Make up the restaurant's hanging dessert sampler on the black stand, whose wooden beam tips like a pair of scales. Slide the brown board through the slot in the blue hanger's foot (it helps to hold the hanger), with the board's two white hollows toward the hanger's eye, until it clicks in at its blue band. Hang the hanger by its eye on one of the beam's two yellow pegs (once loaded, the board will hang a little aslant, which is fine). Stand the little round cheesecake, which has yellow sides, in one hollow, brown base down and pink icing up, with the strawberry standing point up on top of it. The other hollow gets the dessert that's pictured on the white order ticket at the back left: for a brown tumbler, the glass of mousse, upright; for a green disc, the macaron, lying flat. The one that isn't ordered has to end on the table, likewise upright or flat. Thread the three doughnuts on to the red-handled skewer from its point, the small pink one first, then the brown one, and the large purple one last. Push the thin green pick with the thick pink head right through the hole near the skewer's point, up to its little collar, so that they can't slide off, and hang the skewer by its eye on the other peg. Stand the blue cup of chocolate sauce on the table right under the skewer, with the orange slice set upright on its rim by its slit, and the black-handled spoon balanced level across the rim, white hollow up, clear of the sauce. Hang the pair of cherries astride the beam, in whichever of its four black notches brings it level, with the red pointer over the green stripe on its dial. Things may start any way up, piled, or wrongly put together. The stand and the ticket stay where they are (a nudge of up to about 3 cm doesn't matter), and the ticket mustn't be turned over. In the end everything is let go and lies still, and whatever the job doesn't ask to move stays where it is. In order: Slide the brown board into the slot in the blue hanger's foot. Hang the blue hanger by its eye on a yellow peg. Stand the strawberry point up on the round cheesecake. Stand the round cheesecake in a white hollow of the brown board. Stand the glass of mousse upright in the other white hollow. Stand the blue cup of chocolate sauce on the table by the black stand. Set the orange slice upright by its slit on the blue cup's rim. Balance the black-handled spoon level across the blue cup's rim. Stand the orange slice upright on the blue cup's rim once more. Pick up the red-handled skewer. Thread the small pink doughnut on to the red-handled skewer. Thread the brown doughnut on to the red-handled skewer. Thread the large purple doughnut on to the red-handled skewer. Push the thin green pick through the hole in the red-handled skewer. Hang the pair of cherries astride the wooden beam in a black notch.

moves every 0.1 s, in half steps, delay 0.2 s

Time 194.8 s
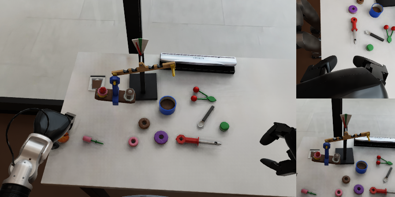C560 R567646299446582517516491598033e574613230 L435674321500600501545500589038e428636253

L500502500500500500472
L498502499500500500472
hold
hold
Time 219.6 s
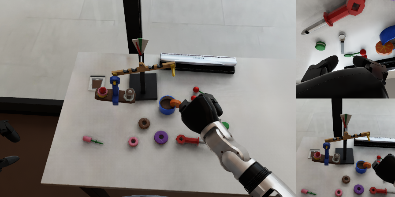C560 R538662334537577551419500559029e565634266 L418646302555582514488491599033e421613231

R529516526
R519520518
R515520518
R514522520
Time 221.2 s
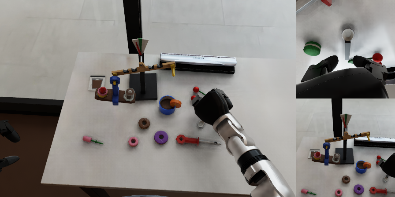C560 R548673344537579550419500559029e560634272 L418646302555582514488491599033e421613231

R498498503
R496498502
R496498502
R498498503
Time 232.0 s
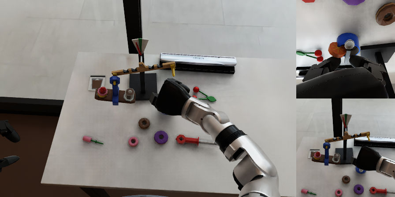C560 R514664345510581557402498519017e553631282 L418646302555582514488491599033e421613231

R500470433482570538506
R509476438481570535508
R519482444481572533507
R528490452481572533508e476526458
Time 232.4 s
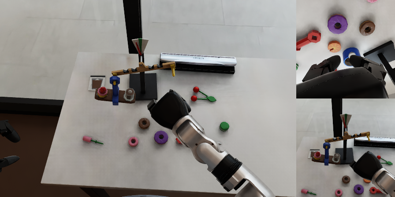C560 R513662332512591540418486556018e553640271 L418646302555582514488491599033e421613231

R535496456480570534508e476522462
R543506463478570533509
R548512466476568532508
R561514475477570531511
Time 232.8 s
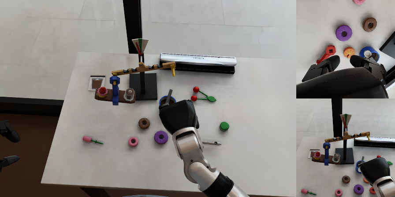C560 R517661323507597523452483586021e549645263 L418646302555582514488491599033e421613231

R566518478477570531510
R563520479478566529511
R562522478478564526510e500500500
R541516485486540515508e506498501
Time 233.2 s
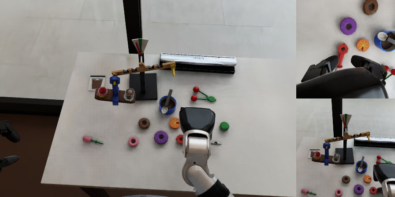C560 R526664319494599508493491599026e544648259 L418646302555582514488491599033e421613231

R519508491493520508507
R501504494498504503506
R500502496499502502506
R500502496500500500505
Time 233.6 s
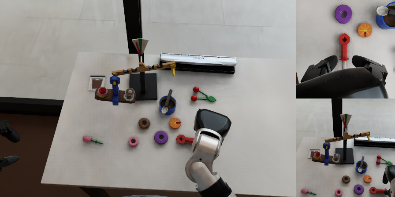C560 R533666317486599503515499599030e544647259 L418646302555582514488491599033e421613231

R500502496498500499505
R500502496500500500505
R500502496500500500505
R500502496500500500505
R500502496498500499505
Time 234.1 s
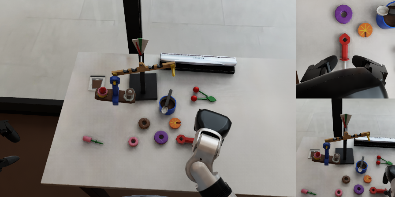C560 R533666317486599503515499599030e544647260 L418646302555582514488491599033e421613231

R500502496498500499505
R500502496500500500505
R502502497501500498505
R502502497501500498505
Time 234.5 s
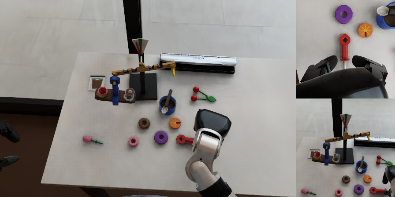C560 R533666317485599503515500599030e544647260 L418646302555582514488491599033e421613231

R500502496498500499505
R500502496498500499505
R501502494498502499505
R502502497501502498505
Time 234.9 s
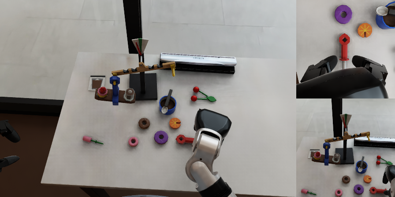C560 R533666317485599503515499599030e544647260 L418646302555582514488491599033e421613231

R502500497501500498505
R502502497501500498505
R500502496500500500505
R500502496500500500505
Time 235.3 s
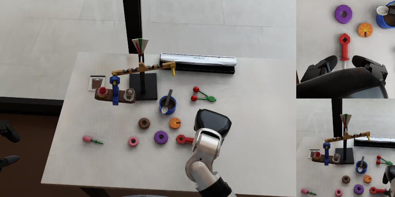C560 R533666317486599503516500599031e544647260 L418646302555582514488491599033e421613231

R500502496500500500505
R500502496500500500505
R500502496500500500505
R521490484501500505500 L527504505503512506500
R540480475505500512500 L554508506506524513500
R564462461509498524500 L593514511512542523505
R577450455512498530500 L615516514517552531505
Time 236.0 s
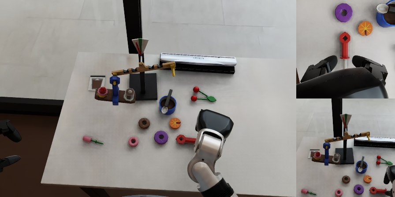C560 R535665316484599503516499599031e546647258 L421646302555583513491490599033e420612232

R588440452516496535500 L633518515519560534506
R588434452517496538500 L635520515518560536506
R589432455517498538496 L635522512516560535508
R591432456518498536500 L632526508515558537508
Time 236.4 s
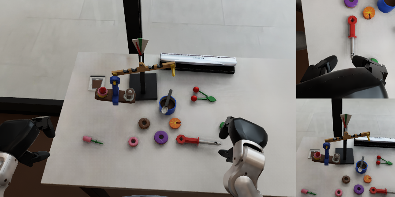C560 R549659308467594507516498599031e557643246 L440648306542590507524481595033e419613237

R578442462516498528500 L631532503514556536511
R569454466513500521500 L629536497511556537510
R541472478507500511500 L630540495508556537513
R523488485 L629536497511558541511
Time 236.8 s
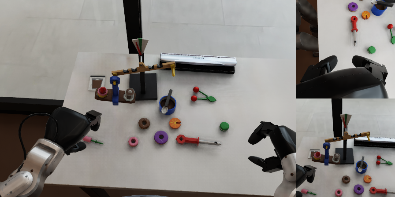C560 R563649301448584515516493598031e562637236 L464649311525596508560478577036e419618253

R510498492 L625534501512558542513
R507502492 L621532504515558541511
R505502491 L600528503514550536511
R505500491 L581524504512542530509
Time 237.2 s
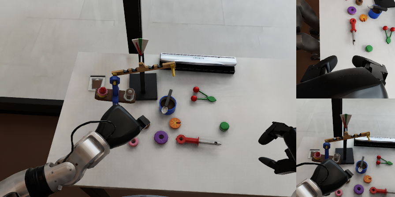C560 R566646300445581517517490598031e562637235 L488652312509599511586487549043e429630270

R505500491 L544516500507524520508
R505502491 L520508498504512509507
R505502491 L506500497502504504506
R505502491 L508494498504504500505
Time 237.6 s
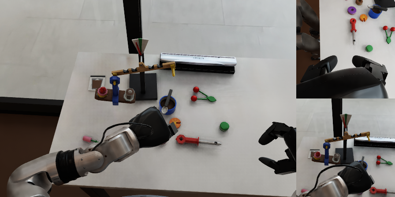C560 R566646300445581517517490598031e562637235 L500656313496599515595499530048e439633280

R505502491 L508494498504504500505
R505502491 L507494500503504499505
R503500495 L508494498503504499505
L508494498503504499505
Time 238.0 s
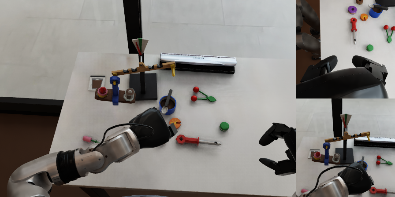C560 R567647299445582517517491598031e562636234 L500656313495599516595500530048e439633280

L508494498503504499505
L508494498503504499505
L508494498503504499505
L508494498503504499505
L508494498503504499505
L505494499503504499505
L505496499503502499505
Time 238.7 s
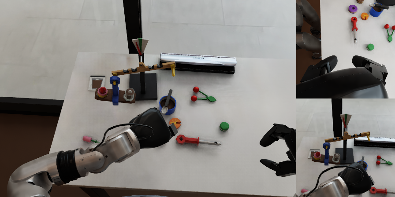C560 R567647299446582517517491598031e563636234 L500657313495599516595500530048e439633280

L504496498501502498505
L503496499501502498505
L503496499500502500505
L503498499500500500505
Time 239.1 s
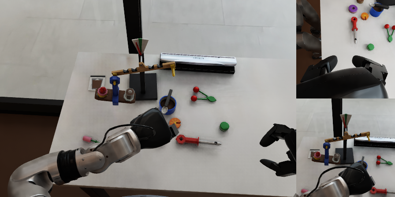C560 R567647299446582516517491598031e563636234 L501656313496599516596500529048e439633281

L502498501500500500505
L500498500500500500505
L500498500500500500505
L500498500500500500505
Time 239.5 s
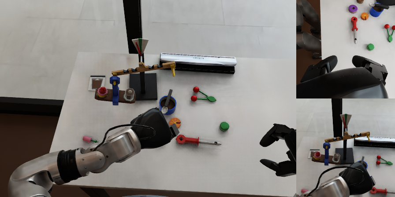C560 R567647299446582517517491598031e563636234 L501656313495598517596500528048e440633281

L518508517500500500505
L536520533501500498505
L549532550500500500505
L549536554499498502505
L539530548501498503505
L538532546499500502505
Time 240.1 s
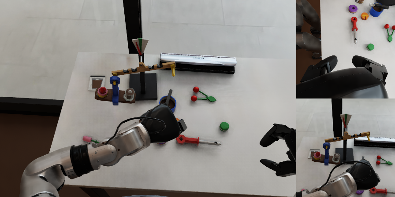C560 R567647299446582517517491598031e563636234 L508659318497598517596498528048e446634284

L537530543499500502505
L541528540499500502505
L523520525499498502505
L515522518499500502505
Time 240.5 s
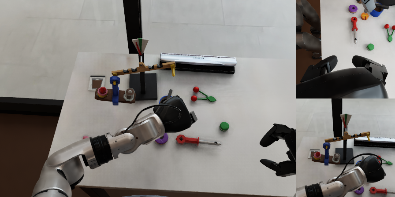C560 R567647299446582517517491598031e563636234 L515664326496598518596499528048e456634288

L510522515500500500505
L512524514500500500505
L508516510500500500505
L506514506500502500505
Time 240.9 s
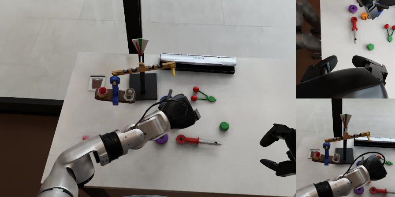C560 R567647299446582517517491598031e563636234 L518668330495598517596500528048e461633289

L504512505500502500505
L505514503500502500505
L503514502500502500505
L503514502501502498505
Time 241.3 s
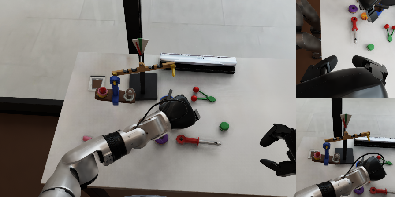C560 R567647299446582517517491598031e563636234 L518671331495599517596500529048e463634289

L504512500500502500505
L504508498500500500505
L504504498500500500505
L503500499500500500505
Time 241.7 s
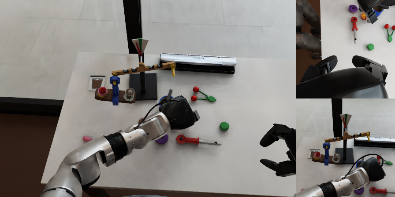C560 R567647299446582517517491598031e563636234 L519673331496599517596499528048e464634288

L503498499502502501505
L503498499502502501505
L503498499502502501505
L503498499501500498505
L504498500501500498505
L504496500501500498505
L503498499500502500505
L502498501500500500505
L502498501500500500460
L502498501500500500460
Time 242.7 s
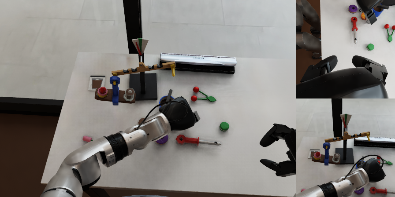C560 R567647299446582517517491598031e563636234 L519674331496599516596500528049e464634288

L502498501500500500460
L502498501500500500471
L502498501500500500471
L502498501500500500471
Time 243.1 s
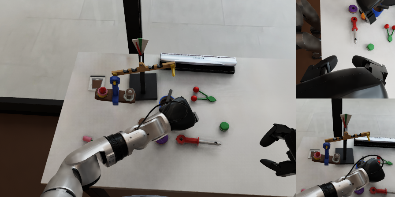C560 R567647299446582517517491598031e563636234 L519674331496599516596500528033e464634288

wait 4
R502482480498500503500 L501474498501500498490
R504466461497500510500 L499450497
R506440434495500516500 L492432490505500473490
R508426419495500520500 L482430483507498448490
R493418417489500535500 L474436478509494429490
